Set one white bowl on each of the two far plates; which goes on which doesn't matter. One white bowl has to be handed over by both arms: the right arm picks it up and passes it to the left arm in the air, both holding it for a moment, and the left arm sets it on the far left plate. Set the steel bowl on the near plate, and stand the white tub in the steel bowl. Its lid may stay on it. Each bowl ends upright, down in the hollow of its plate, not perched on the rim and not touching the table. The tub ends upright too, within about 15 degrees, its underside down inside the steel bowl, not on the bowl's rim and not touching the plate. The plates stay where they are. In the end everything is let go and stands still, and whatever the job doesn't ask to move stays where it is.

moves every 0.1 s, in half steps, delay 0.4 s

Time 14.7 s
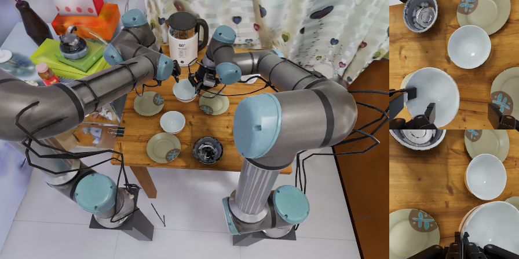C558 R502706429472596501404471504004 L473695430529596498404529504068

L508524499500500500494
L506522498
L504520498
L504518498
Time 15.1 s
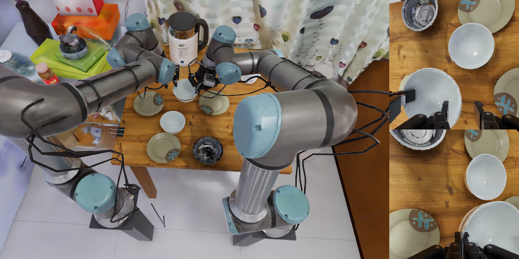C558 R502706429472596501404471504004 L475698430529596499404529504036

L502518498
L502516498
L502516498
L502514498
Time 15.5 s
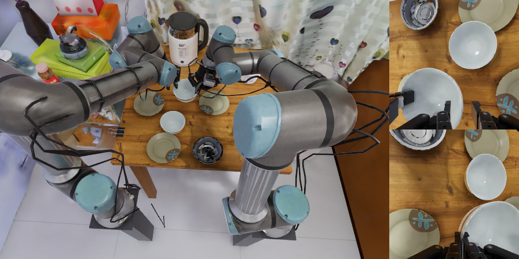C558 R502706429472596501404471504004 L476700430529596499404529504033

L500512498
L500512498
L500512498
L500512498
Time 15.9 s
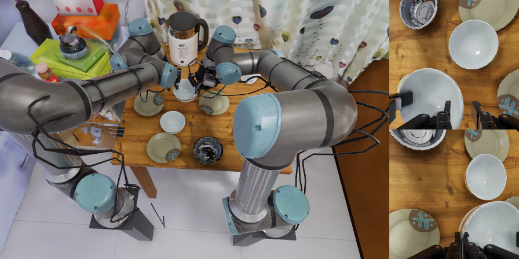C558 R502706429472596501404471504004 L477702430529596499405529504033

L500510498
L500510498
L500510498
L500510498
